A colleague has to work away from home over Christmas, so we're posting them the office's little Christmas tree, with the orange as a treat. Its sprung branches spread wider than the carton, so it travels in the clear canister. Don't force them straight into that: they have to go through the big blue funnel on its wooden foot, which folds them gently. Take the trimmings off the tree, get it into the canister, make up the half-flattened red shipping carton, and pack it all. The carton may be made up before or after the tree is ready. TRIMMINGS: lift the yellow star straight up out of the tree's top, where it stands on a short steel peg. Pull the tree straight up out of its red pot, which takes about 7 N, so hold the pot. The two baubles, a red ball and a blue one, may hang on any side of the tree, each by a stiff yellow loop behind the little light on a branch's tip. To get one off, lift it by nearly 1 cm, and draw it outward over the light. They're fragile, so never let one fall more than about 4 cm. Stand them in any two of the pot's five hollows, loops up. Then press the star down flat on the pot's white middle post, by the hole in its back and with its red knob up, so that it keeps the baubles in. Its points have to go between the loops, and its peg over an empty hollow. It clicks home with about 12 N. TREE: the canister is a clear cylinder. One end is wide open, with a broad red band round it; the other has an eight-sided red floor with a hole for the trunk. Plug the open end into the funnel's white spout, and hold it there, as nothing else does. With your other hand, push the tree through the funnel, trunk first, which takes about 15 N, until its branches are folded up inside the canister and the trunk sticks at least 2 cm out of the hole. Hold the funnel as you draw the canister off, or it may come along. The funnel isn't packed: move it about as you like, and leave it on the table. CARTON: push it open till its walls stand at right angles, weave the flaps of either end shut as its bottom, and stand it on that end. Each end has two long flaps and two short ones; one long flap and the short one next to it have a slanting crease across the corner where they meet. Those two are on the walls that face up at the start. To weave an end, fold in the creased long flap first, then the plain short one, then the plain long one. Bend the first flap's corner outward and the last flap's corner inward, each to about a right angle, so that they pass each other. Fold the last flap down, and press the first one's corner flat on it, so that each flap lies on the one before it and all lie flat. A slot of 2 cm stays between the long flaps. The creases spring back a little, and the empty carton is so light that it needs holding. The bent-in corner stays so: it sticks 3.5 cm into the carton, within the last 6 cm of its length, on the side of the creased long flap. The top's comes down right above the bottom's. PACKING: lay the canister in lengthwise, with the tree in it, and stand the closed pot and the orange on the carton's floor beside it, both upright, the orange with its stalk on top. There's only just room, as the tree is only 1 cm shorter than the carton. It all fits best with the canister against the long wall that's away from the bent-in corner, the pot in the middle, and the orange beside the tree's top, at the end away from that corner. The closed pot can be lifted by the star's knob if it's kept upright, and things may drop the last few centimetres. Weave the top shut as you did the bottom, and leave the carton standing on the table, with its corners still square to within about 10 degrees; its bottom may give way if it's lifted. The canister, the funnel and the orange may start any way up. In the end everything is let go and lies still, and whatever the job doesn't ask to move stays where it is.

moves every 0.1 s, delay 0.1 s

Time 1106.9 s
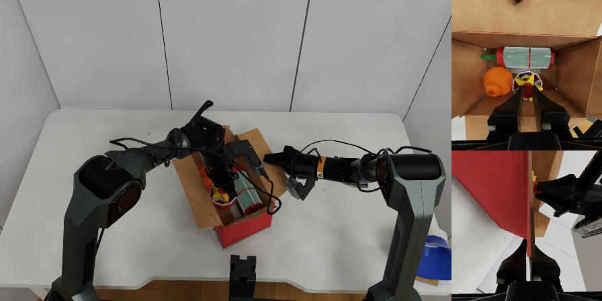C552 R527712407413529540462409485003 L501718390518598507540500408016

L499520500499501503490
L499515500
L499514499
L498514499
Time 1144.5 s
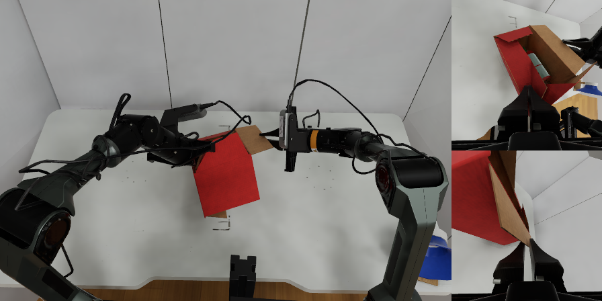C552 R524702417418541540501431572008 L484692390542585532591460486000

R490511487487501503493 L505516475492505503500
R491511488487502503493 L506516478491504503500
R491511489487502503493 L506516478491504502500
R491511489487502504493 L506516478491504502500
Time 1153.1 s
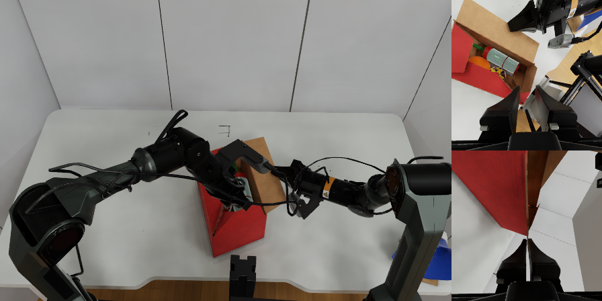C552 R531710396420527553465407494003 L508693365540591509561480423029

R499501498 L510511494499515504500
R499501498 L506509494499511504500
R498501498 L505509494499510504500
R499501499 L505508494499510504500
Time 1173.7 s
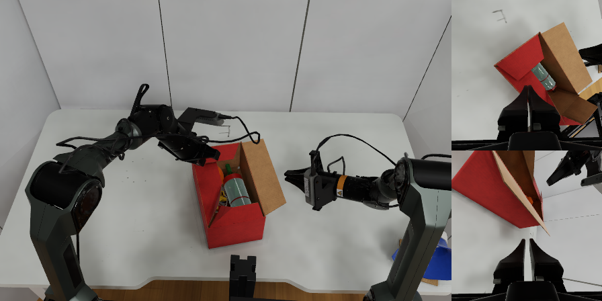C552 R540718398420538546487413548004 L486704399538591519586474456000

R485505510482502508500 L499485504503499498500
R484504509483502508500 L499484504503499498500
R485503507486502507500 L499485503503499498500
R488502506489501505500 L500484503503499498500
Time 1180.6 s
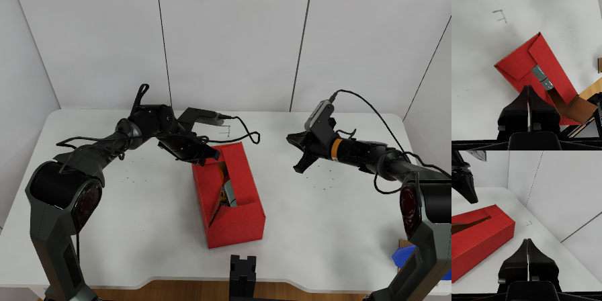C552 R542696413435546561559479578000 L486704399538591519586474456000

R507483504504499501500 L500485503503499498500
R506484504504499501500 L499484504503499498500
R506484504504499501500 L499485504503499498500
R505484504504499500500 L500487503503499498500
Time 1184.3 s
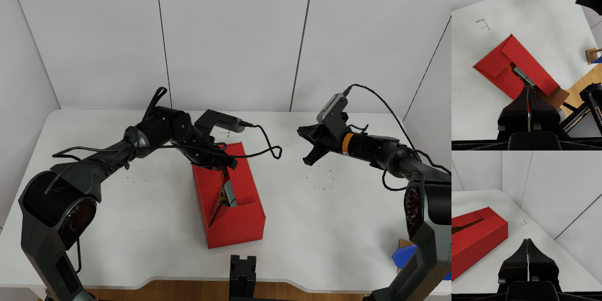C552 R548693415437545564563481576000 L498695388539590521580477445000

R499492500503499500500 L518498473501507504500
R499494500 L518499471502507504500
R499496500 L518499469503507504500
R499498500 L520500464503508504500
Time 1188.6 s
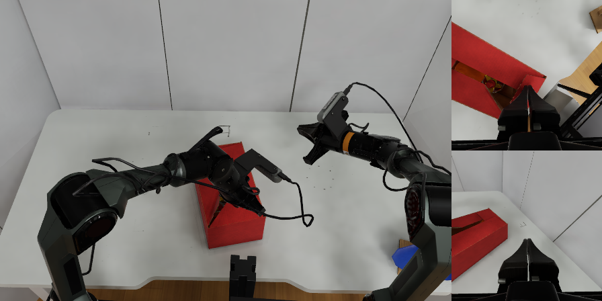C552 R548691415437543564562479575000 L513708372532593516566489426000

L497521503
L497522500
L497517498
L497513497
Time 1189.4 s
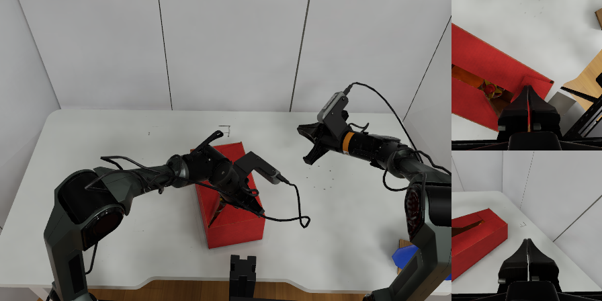C552 R548691415437543564562479575000 L513713374533593516566490426000

L494476499500503501500
L493467505502506500500
L486466508503510500500
L479469507503513500500
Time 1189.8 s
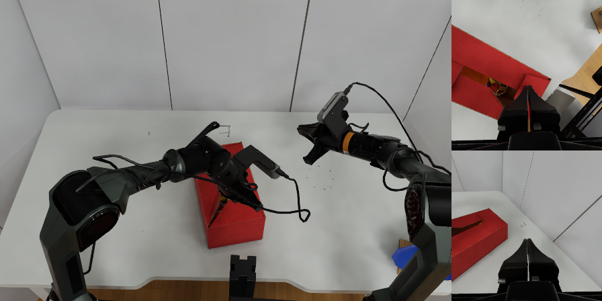C552 R548691415437543564562479575000 L512707375533593516564490424000

L471478501503514500500
L466486497503515500500
L463493492502515500500
L465499490501514500500
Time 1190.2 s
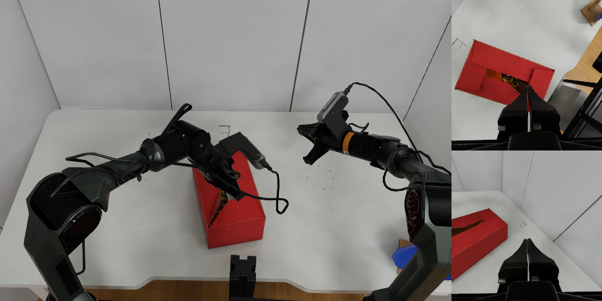C552 R548691415437543564562479575000 L505699378536592516554493416000

L473500489500511500500
L480503487500509501500
L484505485500507501500
L487506484499506501500
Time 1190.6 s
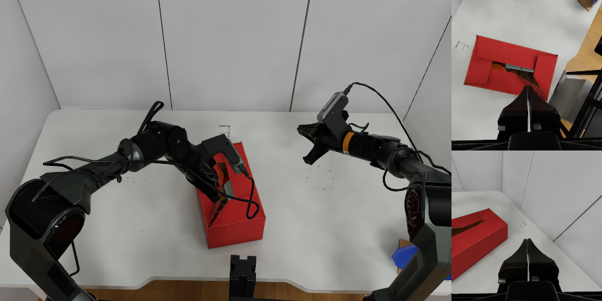C552 R548691415437543564562479575000 L495699377539591513542495409000

L491504487499504500500
L494503489499503500500
L496503490
L496504489500502500500
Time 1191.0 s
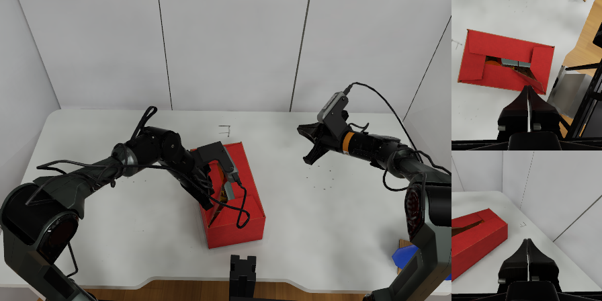C552 R548691415437543564562479575000 L492701374538592511537495407000

L496505489
L496505489500502499500
L497503491
L498501493
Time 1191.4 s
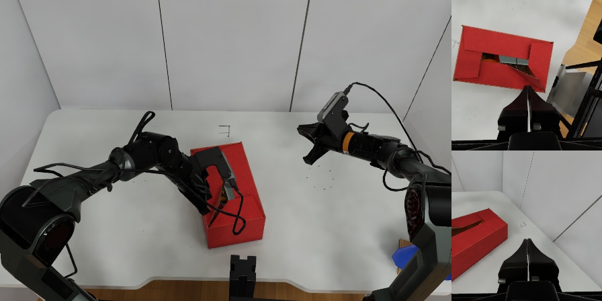C552 R548691415437543564562479575000 L491702372539592510536496407000

L499500494
L499500495
L499500495
L499500495
L499500495
L499500495
L499500495
L499500495
L499500495
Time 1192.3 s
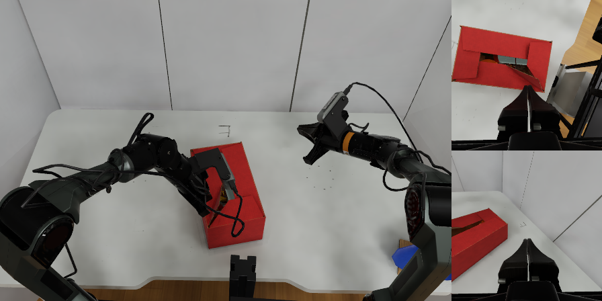C552 R548691415437543564562479575000 L491703372539591510535496406000

L499500496
L499500497
hold
hold
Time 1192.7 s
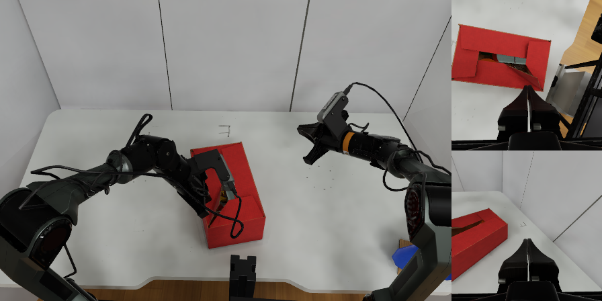C552 R548691415437543564562479575000 L491703371540591510535495407000

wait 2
L503507497
L505514495
L509513495
L513511495
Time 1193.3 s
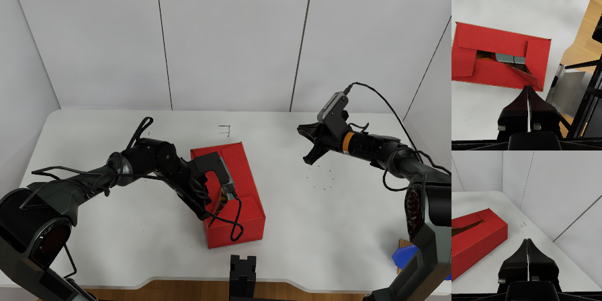C552 R548691415437543564562479575000 L491704370540591510535495407000

L515509496
L514508496
L514509497
L513509497
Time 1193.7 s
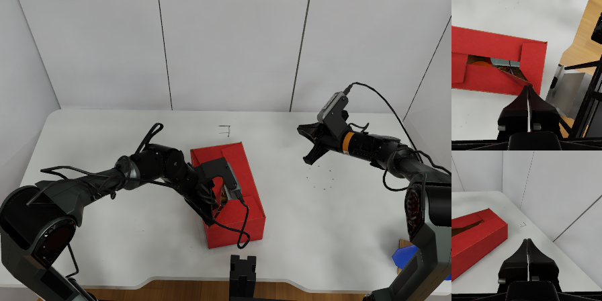C552 R548691415437543564562479575000 L495707368540591510535495406000

L513511499
L512512499
L510514500
L508515500
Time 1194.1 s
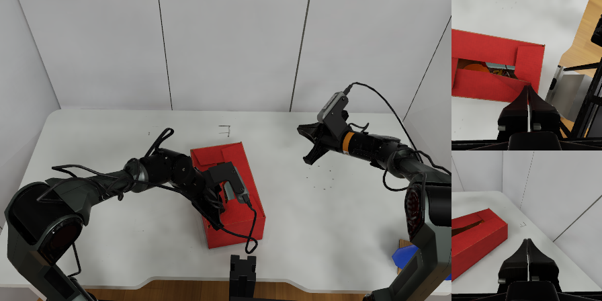C552 R548691415437543564562479575000 L499709367540591510535495406000

L505517500
L504518499
L502514499
L502511498
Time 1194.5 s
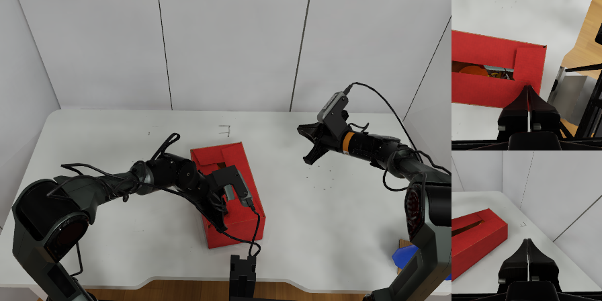C552 R548691415437543564562479575000 L500712367540591511535496406000

L501509498
L501508498
L499503497
L499497497
L493489499
L487481501498499502500
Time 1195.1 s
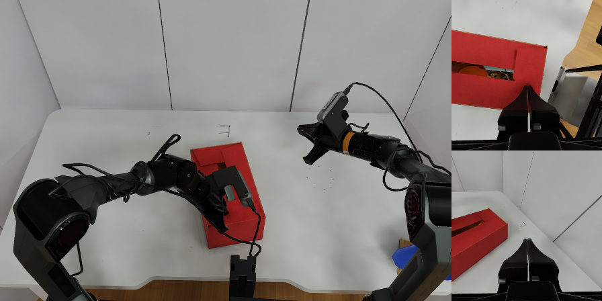C552 R548691415437543564562479575000 L501713367541591512536496407000

L481472505
L477469509500497501500
L478470510500497501500
L479473508500497501500
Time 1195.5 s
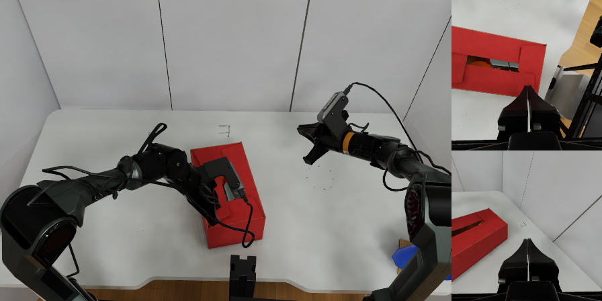C552 R548691415437543564562479575000 L495705368540591510537494407000

L486482505
L493491503
L497496502
L498497502
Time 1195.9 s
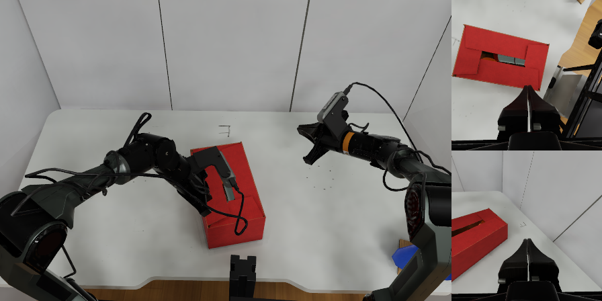C552 R548691415437543564562479575000 L491700370540591511540494408000

L499498502
L499497502
L499497502
L499497502
L499497502
L499497502
L499498501
hold
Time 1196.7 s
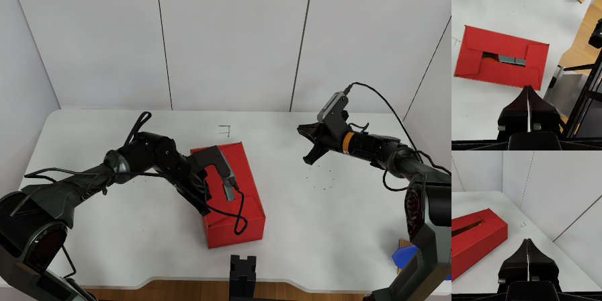C552 R548691415437543564562479575000 L491699370539591511539494408000

hold
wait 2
R506498498498504501540 L487492502500499500540
R512496495497509501540 L475484503500498500540
R518496492495513502540 L466479504501497500540
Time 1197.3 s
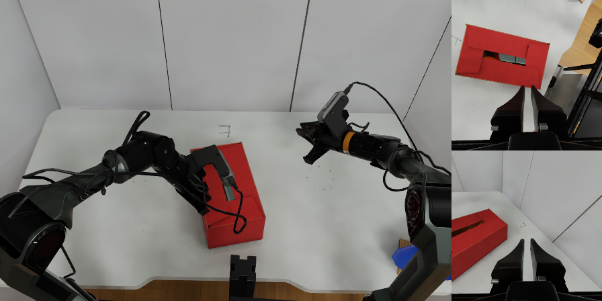C552 R548690415437542565563479575021 L489698370539592511541494409021

R516501493495511502529 L475484502501499500529
R520502492493514502515 L473488503502493498515
R524501490492517503505 L468491505504487497505
R522502491493515502500 L473495503503488498500
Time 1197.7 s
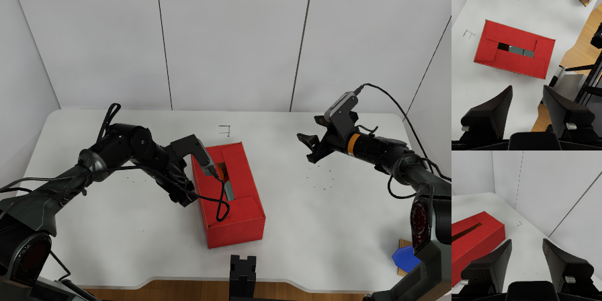C552 R553687413444543571572483567059 L478691372539591516546496412059

R524502490492517502500 L471496505503485497500
R527502488492519502500 L466496508504482497500
R530501486491521503500 L460495509505479496500
R529501486491520502500 L460495510506479495500
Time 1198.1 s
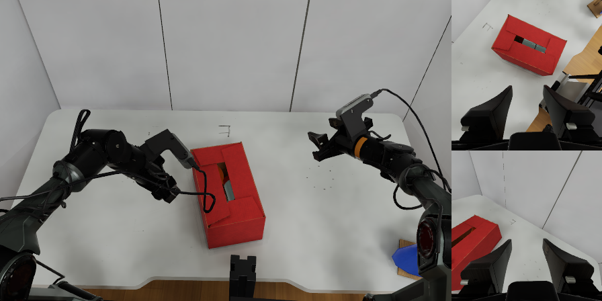C552 R560684410457546578584489553059 L468688373538589527561498421059

R521504490493514501500 L473498507504485496500
R514506494495508500500 L477498506503486497500
R507507497497504499500 L479498505503487497500
R505507498498503499500 L479498505503487497500
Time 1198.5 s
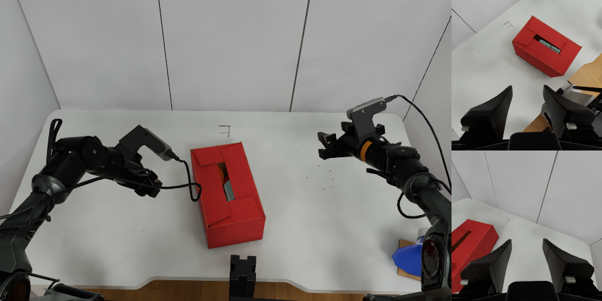C552 R565683407465549580590495542059 L457686376534586538575499433059

R505507498498502498500 L482499505503489498500
R505507498498502498500 L486500505502491498500
R504507498498502498500 L488500504502492499500
R504507498498502498500 L489501503502493499500
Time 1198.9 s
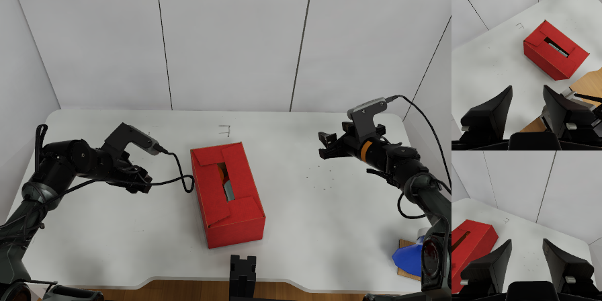C552 R565683407466549580591495542059 L451685377532584544582499442059

R504507498498502498500 L490501503502494499500
R504507498 L490502503502494499500
R503507498 L490501503502495499500
R503507498 L492501503501495499500
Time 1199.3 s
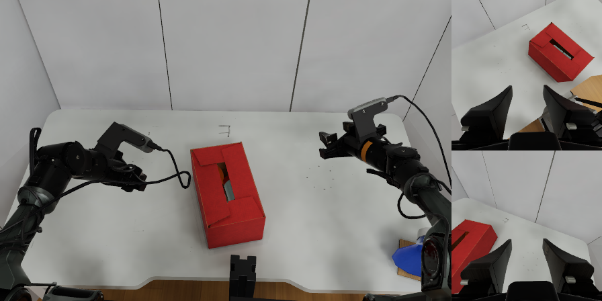C552 R566683407467549581591494541059 L448684377529583547585500448059

R503507498 L495502503501497499500
R503507498 L498503502
R503507498 L499503502
R502505498 L500502501
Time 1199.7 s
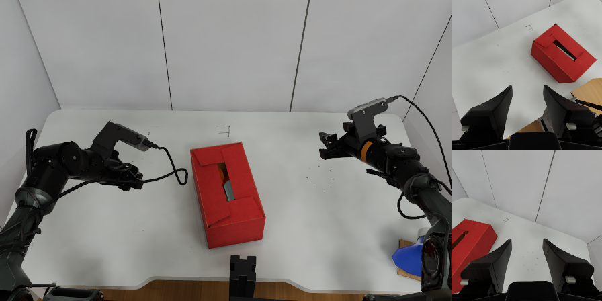C552 R566684407467550581591494541059 L446684378528583548587500450059

R502503499 L501502501
R501502499 L501502501
L501503501
L501503501
L501503501
L501502502
L501502502
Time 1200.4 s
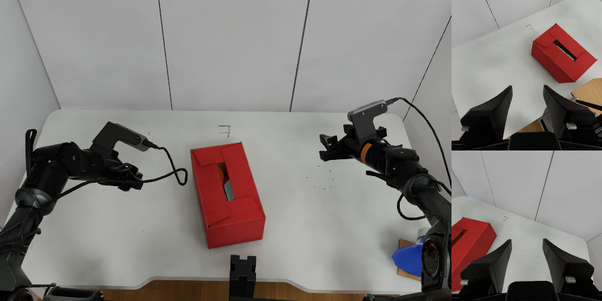C552 R567685407468551580591494540059 L446684378528583548587500451059

L501502501
L501502501
L501502501
L501502501
L501502501
L501502501
L501502501
L501501501
hold
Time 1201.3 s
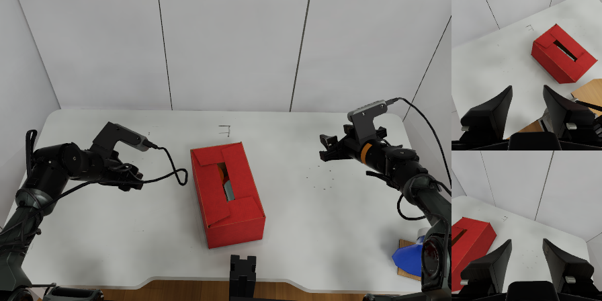C552 R567685407468551580591494540059 L446685378528583549587499451059

hold
hold
hold
hold
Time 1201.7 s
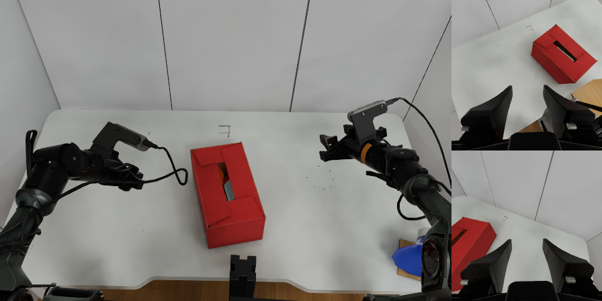C552 R567685407468551580591494540059 L446685378528583549587499451059

hold
hold
hold
hold
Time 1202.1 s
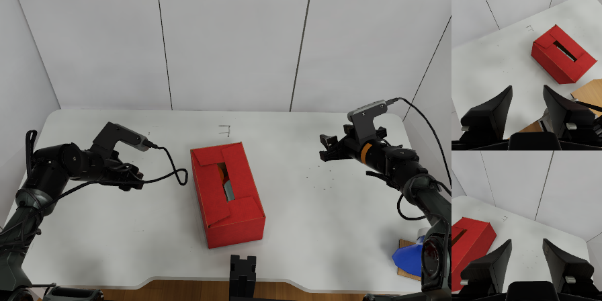C552 R567685407468551580591494540059 L446685378528582549587499451059

done
